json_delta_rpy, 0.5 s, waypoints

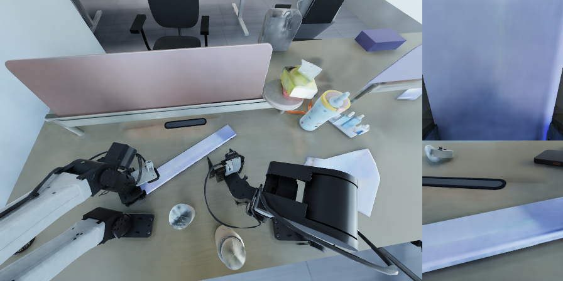R 249 -25 49, 89 40 -20, 40 -92 -7, 98. L 120 289 16, -3 0 -100, -80 -60 2, 68. Camera 62 13 578, 44 0 -90, 2 -100 1

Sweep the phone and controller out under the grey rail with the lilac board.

{"right": {"position": {"x": -0.2, "y": 0.0, "z": 0.0}}, "left": {"position": {"x": 57.0, "y": 23.0, "z": 8.5}, "rotation": {"roll": 0.2, "pitch": -1.9, "yaw": 14.0}, "grip": 0.66}}
